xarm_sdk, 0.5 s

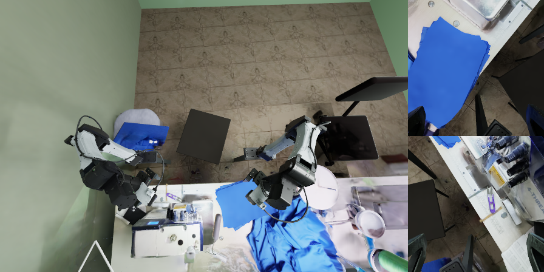R 165 -213 317, 26 41 -87, 85 -52 1, 98. L 186 240 307, 28 -35 -89, -76 -65 1, 98. Camera 90 23 997, -22 0 -98, 4 100 0
right.set_servo_cartesian([165.5, -212.8, 317.0, 179.3, -29.0, 58.9])
right.set_gripper_position(850)
left.set_servo_cartesian([185.9, 239.8, 306.9, 179.2, -26.9, -49.4])
left.set_gripper_position(850)

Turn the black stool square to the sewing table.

right.set_servo_cartesian([111.6, -181.5, 291.1, 178.8, -28.5, 74.6])
left.set_servo_cartesian([137.4, 204.3, 280.9, 179.7, -26.0, -65.2])
